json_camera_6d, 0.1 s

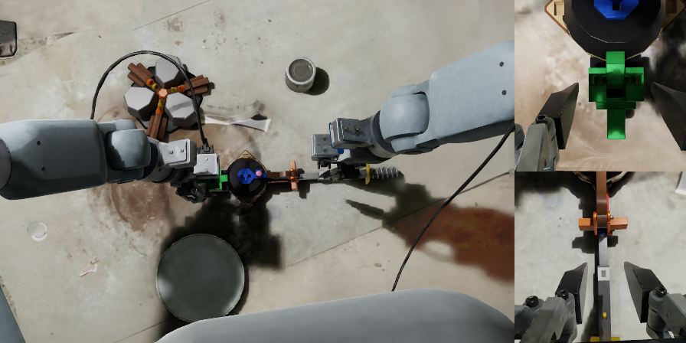R 125 -8 1140, -35 22 91, -5 -97 22, 33. L -89 16 1193, 43 16 89, 5 98 -20, 61. Camera 1204, 0 -20 -98
{"right": {"position": [0.125, -0.008, 1.140], "rotation": [-0.937, -0.027, -0.348, -0.053, -0.974, 0.218], "gripper": 0.033}, "left": {"position": [-0.089, 0.016, 1.193], "rotation": [0.902, -0.134, -0.411, 0.053, 0.978, -0.201], "gripper": 0.061}}

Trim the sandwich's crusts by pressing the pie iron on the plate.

{"right": {"position": [0.150, -0.008, 1.150], "rotation": [-0.951, -0.025, -0.308, -0.043, -0.977, 0.211], "gripper": 0.034}, "left": {"position": [-0.089, 0.016, 1.193], "rotation": [0.902, -0.133, -0.411, 0.053, 0.978, -0.201], "gripper": 0.062}}
